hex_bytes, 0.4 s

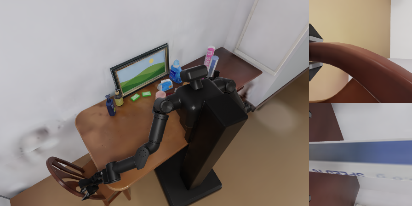R 558 1219 1322, 4 25 97, 100 0 -4, 107. L -480 1333 265, -64 59 -49, -60 0 80, 32. Camera 1359, 0 78 62, 100 0 0

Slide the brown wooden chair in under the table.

7FA7FF6468008008000028008008008058077FEFFF
